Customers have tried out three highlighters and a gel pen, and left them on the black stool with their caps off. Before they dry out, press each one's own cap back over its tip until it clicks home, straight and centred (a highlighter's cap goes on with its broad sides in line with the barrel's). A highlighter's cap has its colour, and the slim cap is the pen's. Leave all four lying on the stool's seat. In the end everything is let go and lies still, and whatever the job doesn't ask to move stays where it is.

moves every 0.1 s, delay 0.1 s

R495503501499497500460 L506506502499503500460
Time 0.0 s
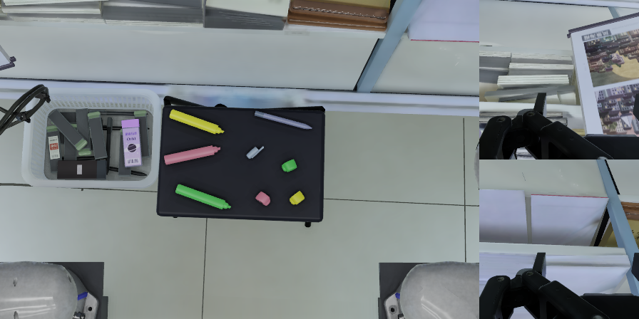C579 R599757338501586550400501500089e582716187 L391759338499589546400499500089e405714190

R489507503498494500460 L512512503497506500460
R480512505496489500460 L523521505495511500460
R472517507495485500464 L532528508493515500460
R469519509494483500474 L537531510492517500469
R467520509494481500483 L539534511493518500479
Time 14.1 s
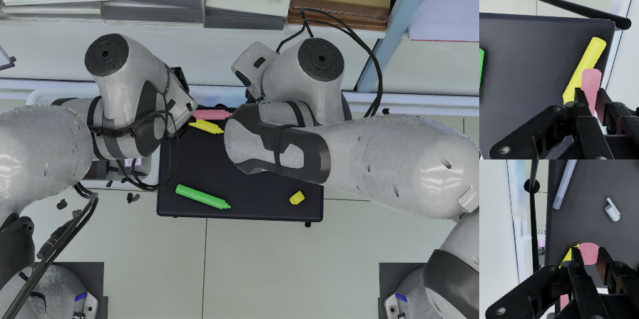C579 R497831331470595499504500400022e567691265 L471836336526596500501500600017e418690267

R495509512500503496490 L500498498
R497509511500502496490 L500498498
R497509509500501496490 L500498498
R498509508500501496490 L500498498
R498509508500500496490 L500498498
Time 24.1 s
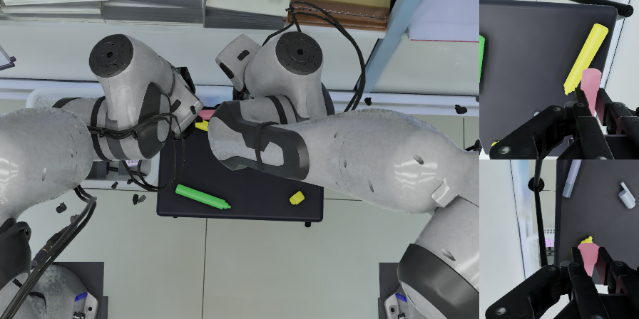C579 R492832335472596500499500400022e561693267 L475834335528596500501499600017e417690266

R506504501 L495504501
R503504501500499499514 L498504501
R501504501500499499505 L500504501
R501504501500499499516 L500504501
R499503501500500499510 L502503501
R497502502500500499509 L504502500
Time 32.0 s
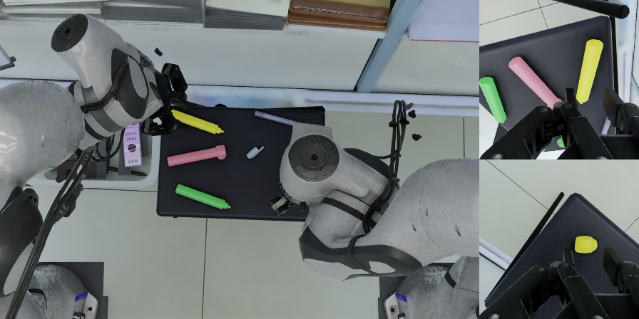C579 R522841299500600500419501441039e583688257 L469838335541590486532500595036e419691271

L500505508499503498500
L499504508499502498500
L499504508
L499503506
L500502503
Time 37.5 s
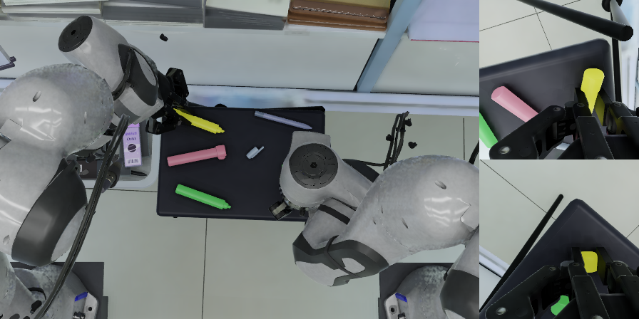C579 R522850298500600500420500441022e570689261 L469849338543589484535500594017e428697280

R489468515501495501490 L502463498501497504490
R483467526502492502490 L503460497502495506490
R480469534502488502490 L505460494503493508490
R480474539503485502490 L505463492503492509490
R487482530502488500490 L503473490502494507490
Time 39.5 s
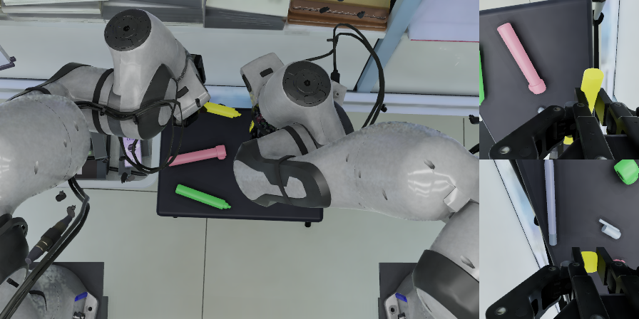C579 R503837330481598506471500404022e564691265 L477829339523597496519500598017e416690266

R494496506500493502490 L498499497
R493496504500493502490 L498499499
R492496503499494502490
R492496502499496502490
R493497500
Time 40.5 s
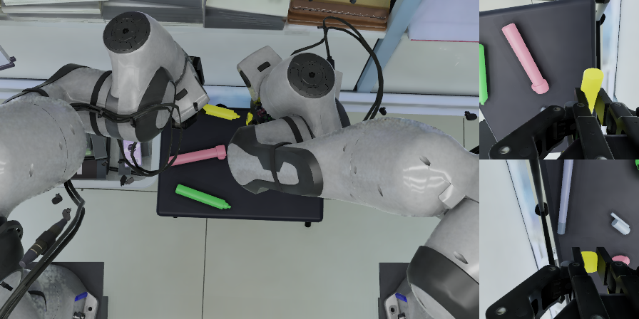C579 R501836333478597506481502402022e563692266 L477829338523597496519500598017e415689265

R498498498
R499498499
hold
hold
hold
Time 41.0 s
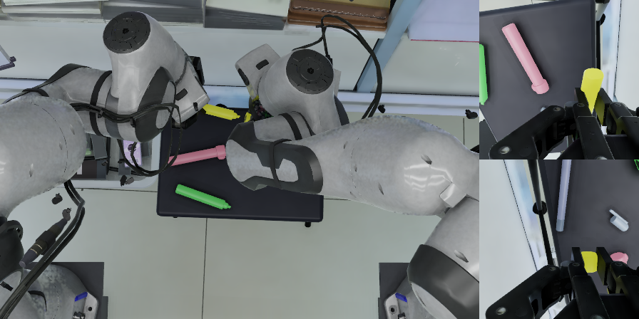C579 R500836333477597505481500402022e563692266 L477829338523597496519500598017e415689265

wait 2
R500499499
R499499499 L501501500
R498499499
R497498499 L502501500
R497498500 L503501500
R497498500 L503502500
R497499500 L503502500
R497499500 L503502500
R498499500 L503501501
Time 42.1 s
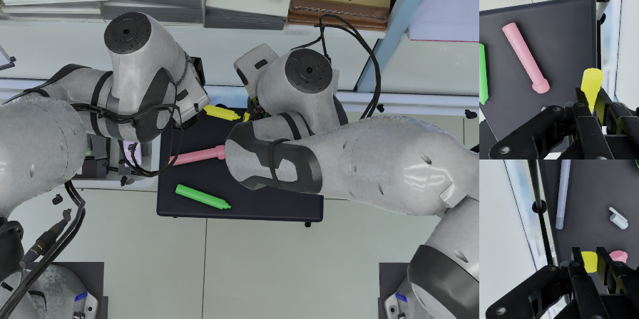C579 R499835333477597504481500402022e563692266 L477829337523597496519500598017e415689265

L503501501
L502501501
L502501502
L502500501
L502500501
hold
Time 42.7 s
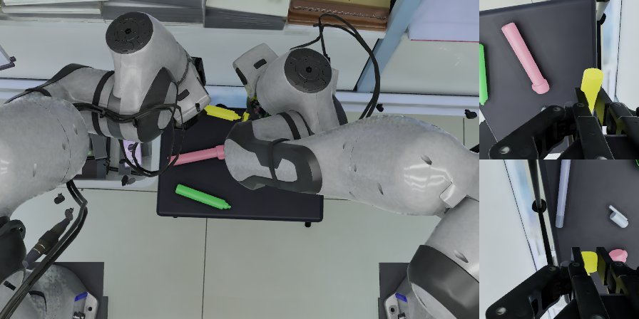C579 R499835333477597504482500402022e563692266 L477829337523597496520500598017e416690266

hold
hold
hold
hold
hold
hold
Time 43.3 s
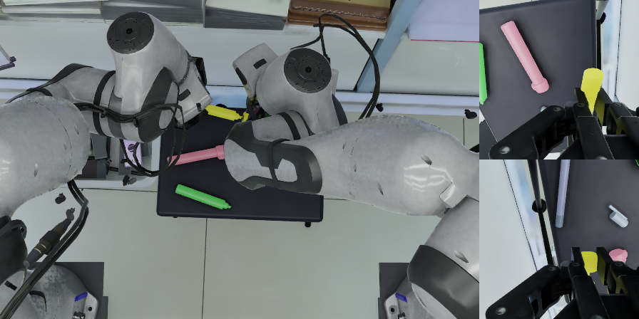C579 R499835333477597504481500402022e563692266 L478829337523597496520500598017e416690266

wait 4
R500500500
R499500500
hold
R499500501
L501500500
R499500502
R498500502
R498500501 L501500499
L501501499
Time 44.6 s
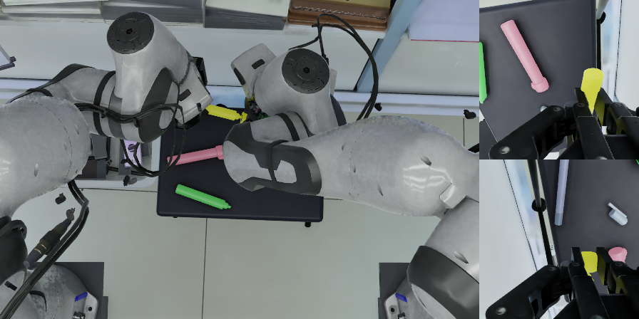C579 R498835333477597504481500402022e563692266 L478829337523597496519500598017e416690266

R498501501 L502501499
R498501501 L502501499
R495500502 L505502499
R492499502 L508502499
R488499503 L512503498
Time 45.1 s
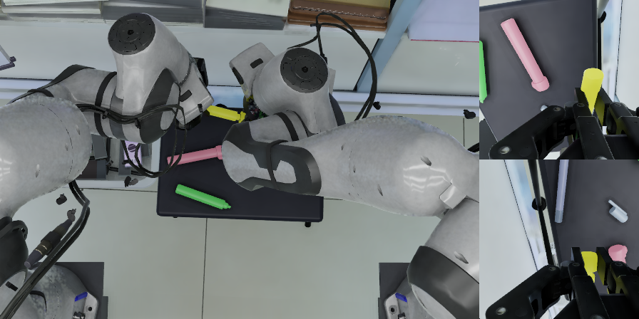C579 R497835333477597504481500402022e563692266 L478829337523597496519500598017e417690266

R484498504 L516504497
R478496506 L521505496
R472493508 L526505495
R471492508 L525504496
R472490507 L524502496
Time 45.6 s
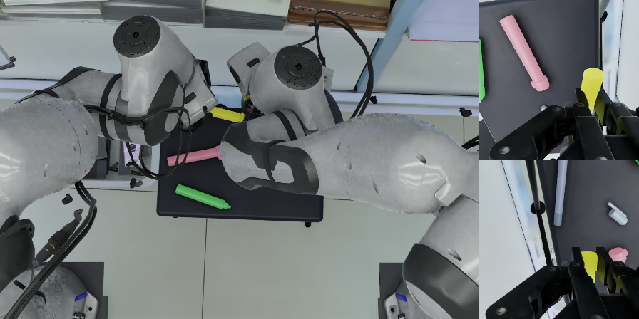C579 R497836333479598503480499402022e562692267 L480831337522597496519500598017e418690267

R473489507502500503490 L522500496
R472488506502500503490 L522498495
R472487506502499503490 L522498495
R472487506502499503490 L521497495
R478488504503499504490 L515496496
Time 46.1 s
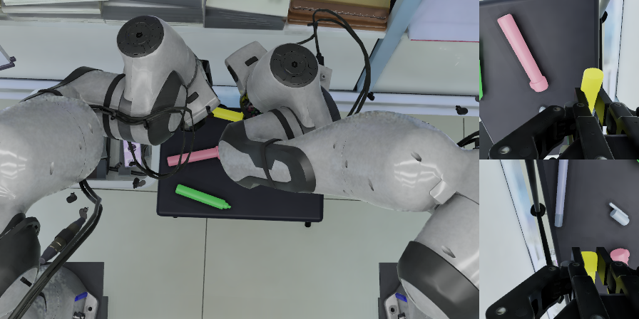C579 R497836333481598502480498402022e561693267 L480832337522597496519500598017e419691267

R483490503503499504490 L511495497
R486491502503499504490 L507494498
R490491502503499504490 L504493499
R492492501503499504490 L501492499
R495493500503499504490 L499492500
R496493500503499504490 L498492500
R499495498502499503490 L496491499
R502496497502499503490 L493491499
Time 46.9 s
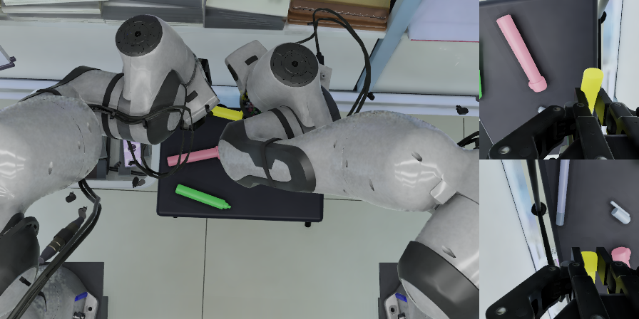C579 R497836334480598503479499402022e561693267 L480831338522597496518500598017e419690267

R503496496502499503490 L493491499
R503497496502498503490 L493492499
R504498496502498503490 L494493499
R504498496502498502490 L494493499
R504498495502499502490 L494493498
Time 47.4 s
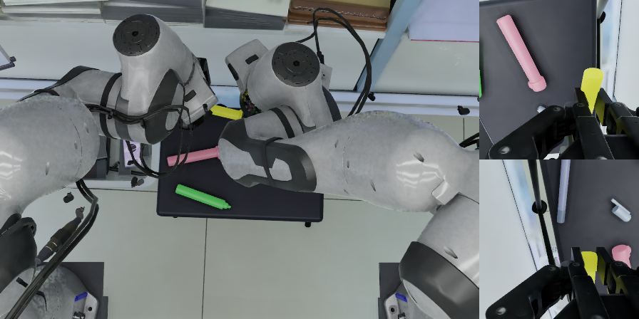C579 R497835334479598503480499402022e562693267 L479831338523597496518500598017e418690267

R504499495 L494493498
R504499495 L494494498
R504501496 L494496498
R504502497 L495497500
R505504499 L495499501
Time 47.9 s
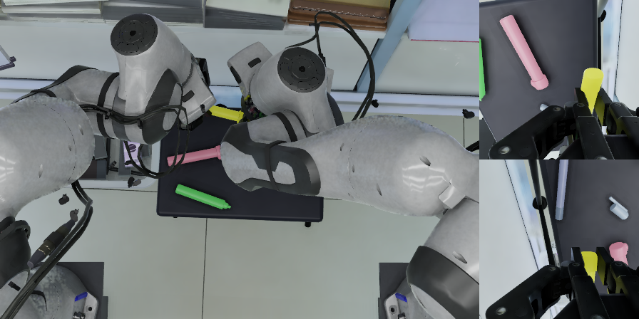C579 R497834333477597505480500402022e563692266 L479829337523597496519500598017e417690266

R505505499 L496500502
R506506500 L497501502
R506506500 L497502502
R507506500 L497502502
R504506500499500499514 L500502501
R502505501499500499505 L502503501
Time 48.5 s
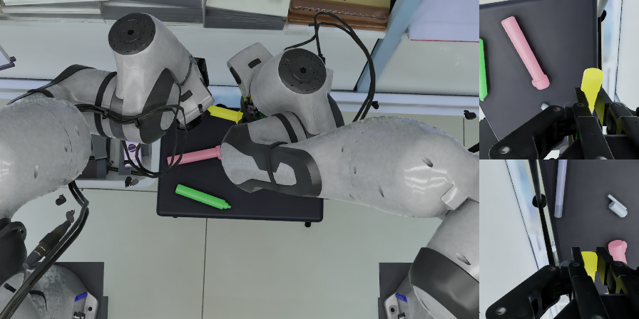C579 R496834333476597505481500402022e564692266 L479829337523597496519500598017e416690266

R502505501499500498517 L502503501
R500503502499500499510 L503503500
R497501504500500499509 L504503499
R496500505 L505503498
R495499506 L505503498
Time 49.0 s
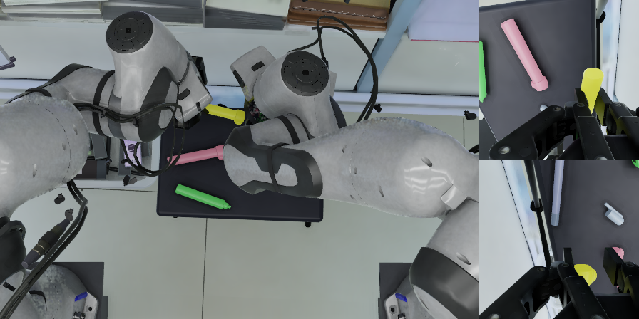C579 R498835332477597504481500402038e564692266 L478829338523597496519500598017e416690266

R495499507 L505503498
R495499507 L505503498
R495499506 L504503499
R496500505 L503503500
R498502503 L502503502
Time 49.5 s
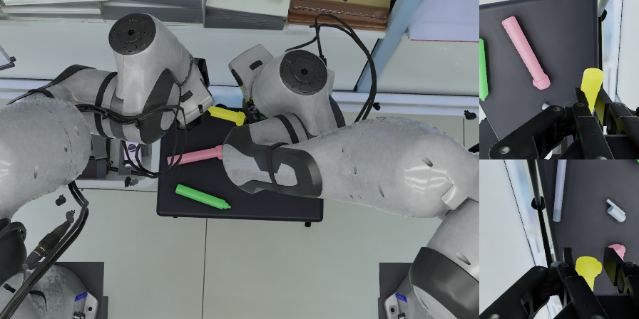C579 R497834332477597505481500402038e564692266 L479829337523597495520500598017e416690265

R504501501 L499502503
R508499499 L497500504
R514496495498504498500 L492502504500500498490
R519494491498506497500 L488504505499502496490
R524495484496513494500 L482513505498505491490
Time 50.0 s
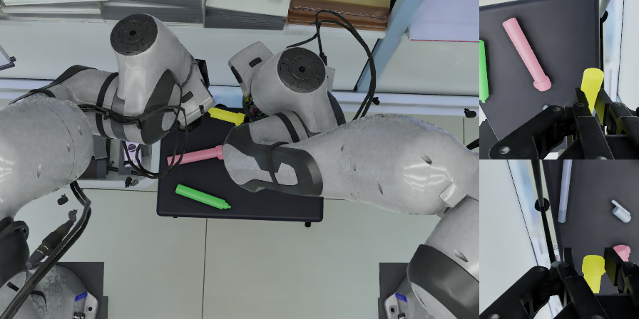C579 R498834334479598506480501402038e564692266 L479830337523597495520500598017e417690266

R527495478495518492500 L477521504496508486490
R525497474495522492500 L475532501495510484490
R522498474495523492500 L476540499494511484490
R517498478496518495500 L484532499496508488490
R516499479495518495500 L492528502497506491490
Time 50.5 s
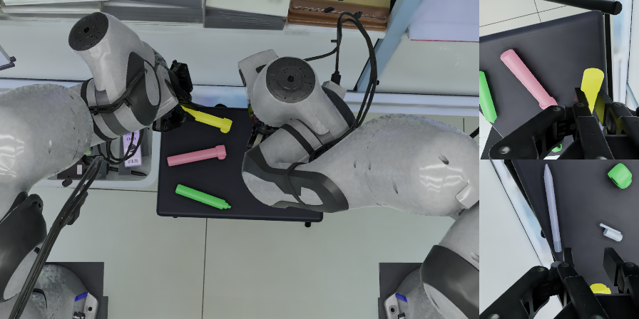C579 R505836330491599506459501409038e567691265 L471839337537592488530501595017e421692272

R516500479495520496500 L498523504498505492490
R517501477495523496500 L502518504498503494490
R518502476495524496500 L502515504499502495490
R518502474495525497500 L504510503499501496490
R517501474496525498500 L505506502499500496490
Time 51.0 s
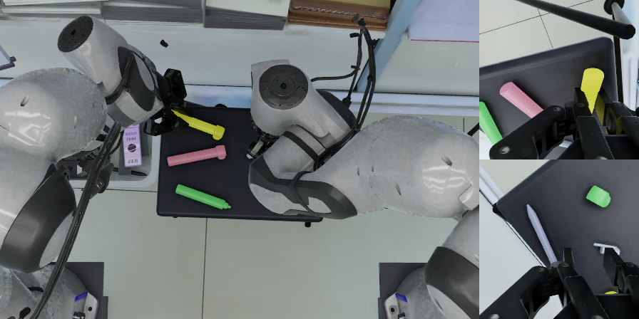C579 R510838325499600502436501423038e568691265 L468848336541590484535501594017e426696278

R516501474497524499500 L504502502499500497490
R515500475497522500500 L504500502499500497490
R513499477498518500500 L503499502500500497490
R511498480499515501500 L502499502500499497514
R509497482500513502500 L502499501499499497505
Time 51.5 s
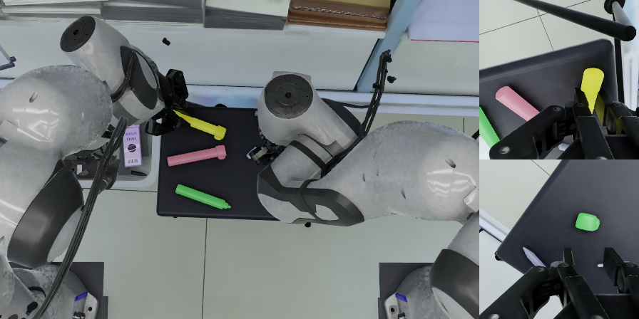C579 R515841320502600500418501443038e569690264 L469849337541590484535501593017e428697280

R508497483500512502500 L501499501499499497505
R508498484501511502500
R506497487501508503500
R505497488501507503500 L501500500500500500509
R504497488502507503500 L501500500500500500509
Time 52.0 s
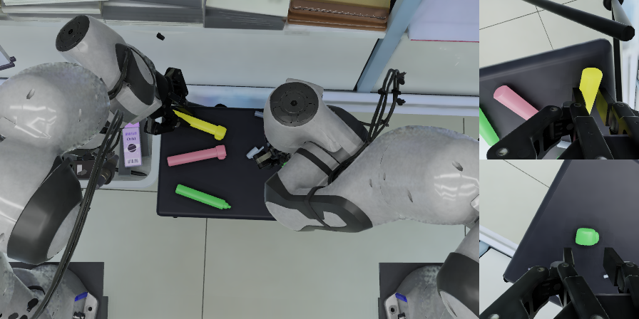C579 R517841317503600499411502455038e571690264 L469849337544589484535500594023e427697281

R503497490501506503500 L501500500500500500506
R502497491501504503500
R501496492501502503500
R501496493501501503500
R500496493501501503500
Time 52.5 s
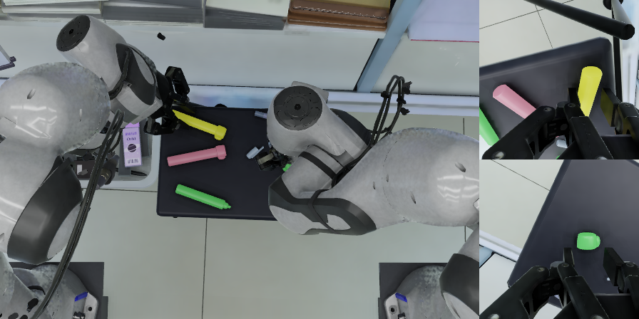C579 R518842316502600499409502460038e571690263 L469849337544588484535500594031e427697281

R500496493
R501496493
R501497495
R501498497
hold
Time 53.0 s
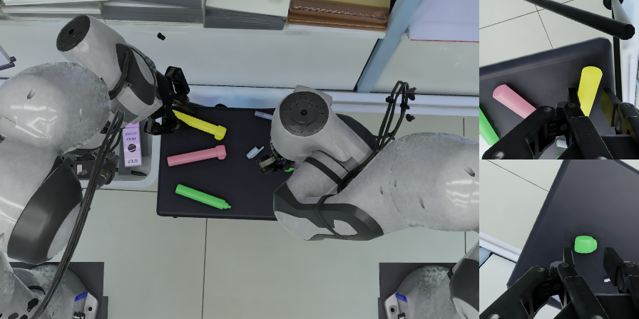C579 R518841314500600500408500460038e573689262 L469849337544588484535500594031e427697281

hold
hold
R499501501
R499501501
R499501501
R499501501
R499501501
R499501501
R499501501
R499501501
R499501501
R499501501
R499502501
R500502501
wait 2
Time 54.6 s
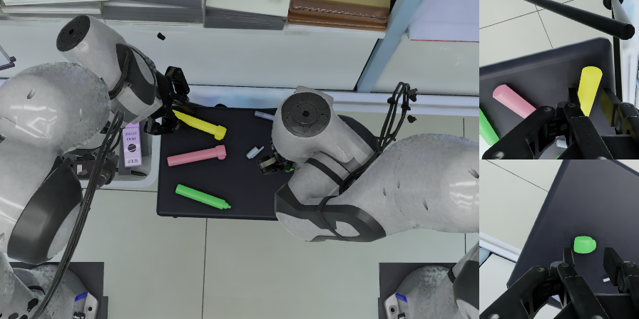C579 R518840314500600500408500460038e574689262 L469849337544588484535500594031e427697281

hold
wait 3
L500492500
L500485500
L500477491
L500470482
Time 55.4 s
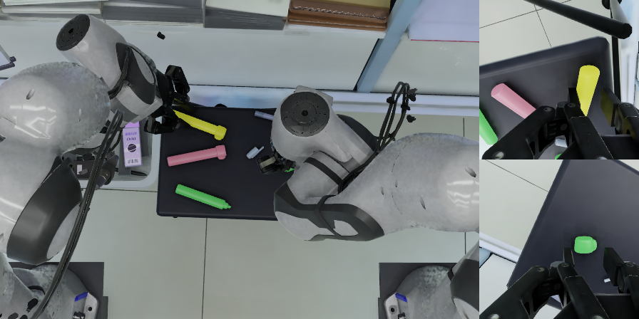C579 R518841314500600500408500461038e574689262 L470848338544588484534500594031e427696280

L500471466500501501505
L498474453500501501505
L496479448
L495486445
L495490445
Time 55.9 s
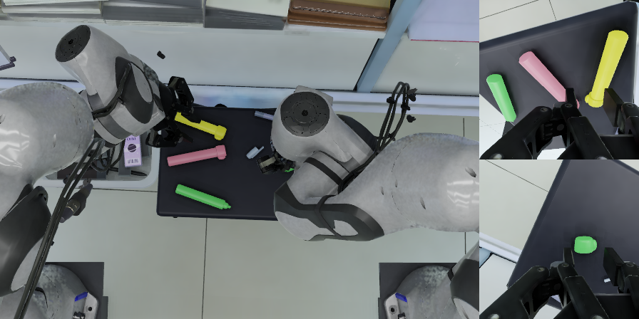C579 R518841314500600500408500461038e574689262 L472841330545588482535501594036e421692273

L495493449502499502500
L496495454502499502500
L496495460503499501500
L496496466503499501500
L496496472503499501500
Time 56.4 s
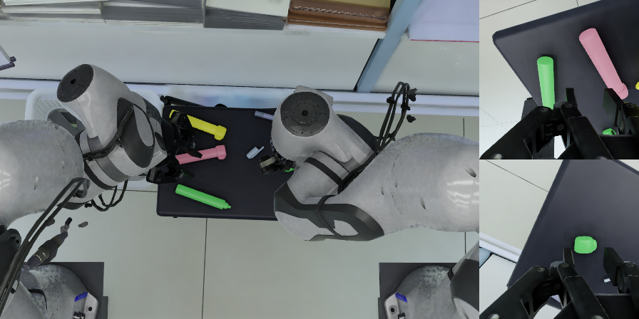C579 R518841314500600500408500461038e574689262 L473840312543588481536502593036e415689264

L496496477503499501500
L496496482
L496497487
L495497488
L495498489
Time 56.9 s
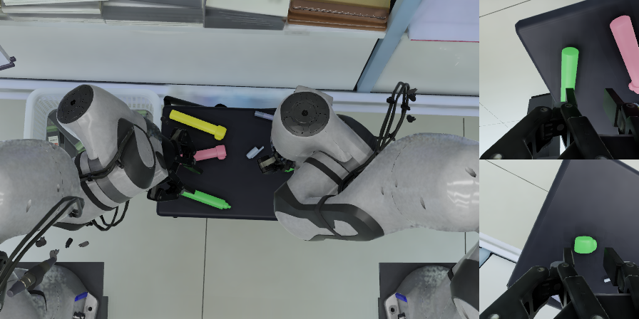C579 R518841314500600500408500461038e574689262 L473840305543588482536502593036e412688260

L496498488
L496498487
L496498489
L495497492
L495497495
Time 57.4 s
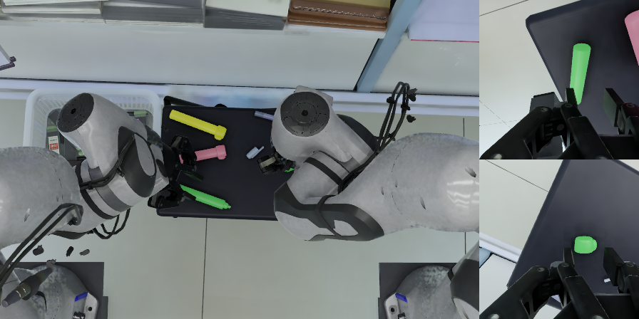C579 R518841314500600500408500461038e574689262 L473840302543588482535502594036e411688259

L495497496
L495498497
L495498497
L496498497
L498498497
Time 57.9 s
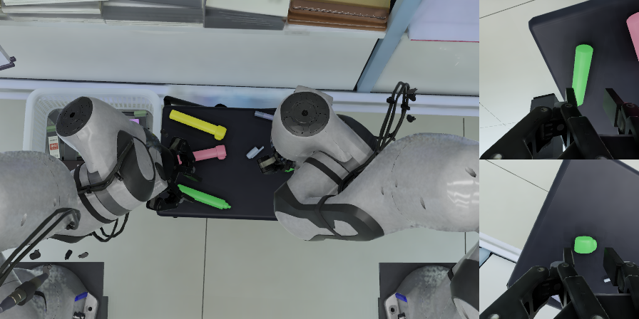C579 R518841314500600500408500460038e574689262 L473840301543589483535501594036e410688258

L499498498
hold
hold
hold
hold
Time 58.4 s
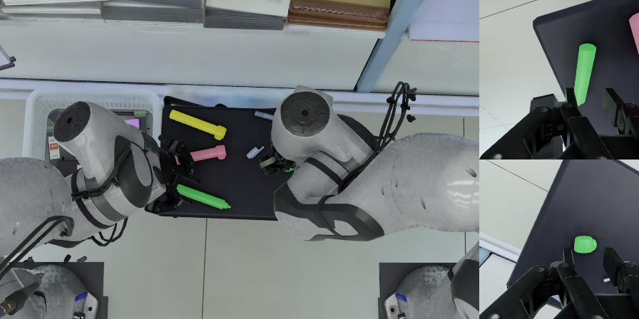C579 R518841314500600500408500460038e574689262 L472839300543589485535499594036e409688257

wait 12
L501500501
hold
hold
hold
hold
R499505499 L501506500
R499511499 L501512499
R499516499 L501517500
R499521499 L501520500
R500523500 L500520502
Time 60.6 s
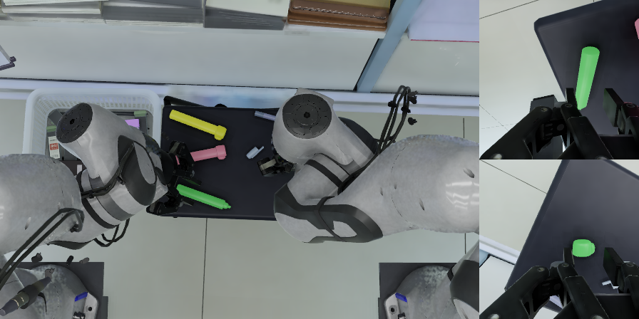C579 R518842313499600499408499461038e573689262 L472842300543589484534501594036e412688259

R500524501 L501519503
R500521502 L501516503
R499519503 L501514503
R499515503 L501510502
R498513503 L501507502
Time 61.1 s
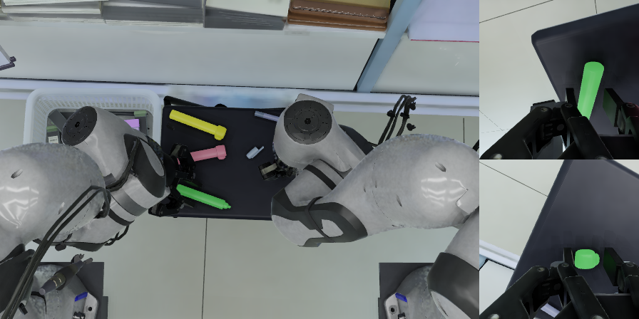C579 R519847312499600499408499461038e568690264 L472848300542589484534501594036e419690263

R498510503 L501504502
R498508504 L501502501
R498507504
R498507504
R498507504
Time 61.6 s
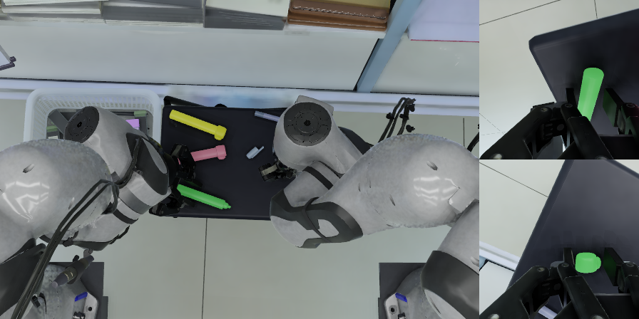C579 R519848312499600499408499461038e566691265 L472849300542589484534501594036e422690265

R498506504
R498505504500499499462 L501500500500500499465
R498503504500499499462 L500500500500500500465
R499501503500500500465 L500500500500500500468
R500500502500500500475 L500500500500500500478
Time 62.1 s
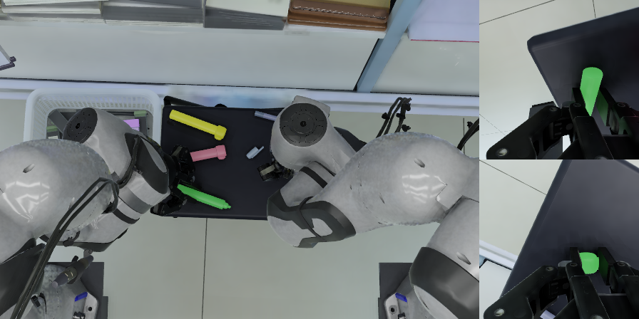C579 R518850313500600500408500460024e564692266 L472849300542589484535500594020e422690265

R501499500500500500479 L500500500500500500484
R502499500500500500479 L500500500500500500484
R502499500500500500479 L500500500500500500484
hold
hold
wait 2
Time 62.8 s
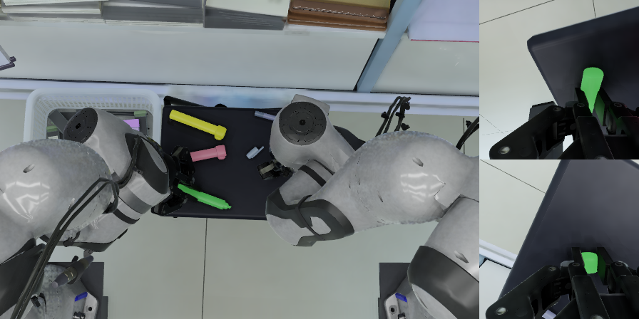C579 R518850313500600500408500460022e564692266 L472849300542589484535500594017e421690264

R501492499 L500492500
R501484499 L500485500
R499475501500497500490 L501474508500499501490
R498468502499496500490 L501465516501497503490
R497468503498493499490 L500462527502495504490
R496471506498490499490 L498463535503494505490
R495475508498487499490 L498466540503493506490
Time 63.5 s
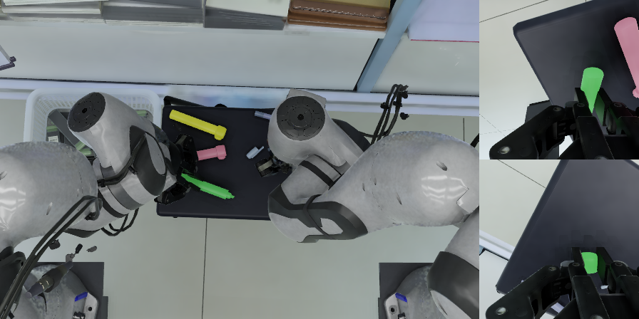C579 R516844314499600500411500454022e568690264 L474842306540591485534501594017e416689262

R498482506498489499490 L497475531502494505490
R498487507498488498490 L499480533502494506490
R497491508499487498490 L500484535502494507490
R496492510499485498490 L502484539501493508490
R495493512500484499490 L504485543501493509490
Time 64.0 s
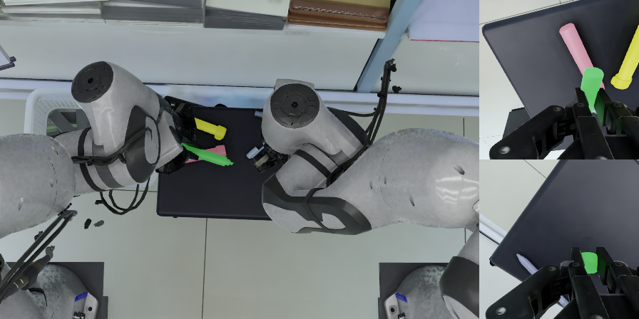C579 R514840317499600500420499440022e571690263 L474834320534594491528499596017e411688260

R494495513500483499490 L506487545500493509490
R495497512500484499490 L506490541500494509490
R493498514501482500490 L506493534499495508490
R491498516502479501490 L505496527499495507490
R488498519503477503490 L504498517499496506490
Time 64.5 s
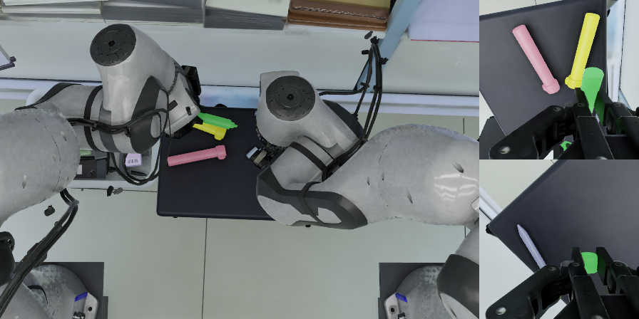C579 R511838321498600502435500424022e570690263 L476829334527596496522498598017e414689263

R486498520503477505490 L503500509499498504490
R485498521504477507490 L501500503498499503490
R484498521504477508490 L498499501498499503490
R488499515504483506490 L497498501499499503490
R487499513503486506490 L497497501
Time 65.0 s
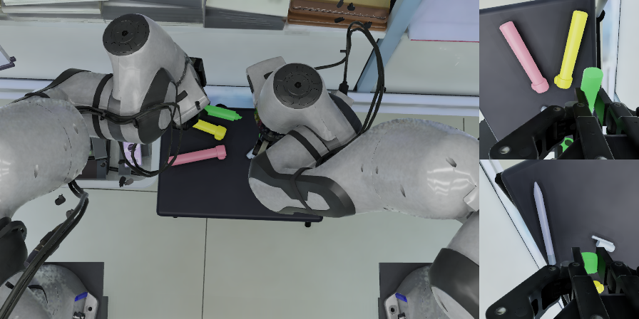C579 R507837327490599504457499410021e569690265 L478829337524597496521499598017e416690266

R486499511503487506490 L497497501
R485499510502488506490 L497497501
R486499510502489506490 L498497500
R489500508502493504490 L498498500
R489500508502494504490 L499498499
